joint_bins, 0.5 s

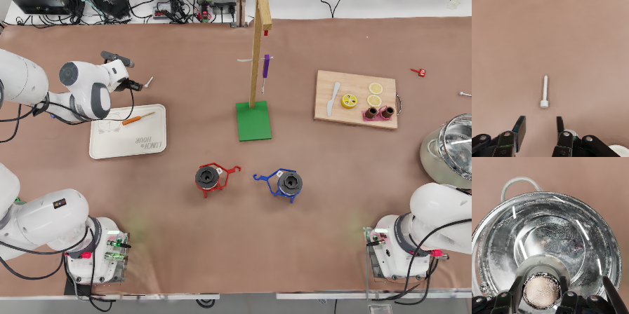R joints -33 -22 -13 -152 -6 131 72, 282 -804 206, 0 1 -100, -93 38 0, 43. L joints 26 25 -31 -140 0 193 23, 599 444 74, 51 -21 -84, -37 -93 1, 36. Camera -92 24 1045, 36 1 -93, 0 -100 -1

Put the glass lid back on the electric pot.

128 129 128 128 128 128 128 9 126 129 130 128 127 130 130 108
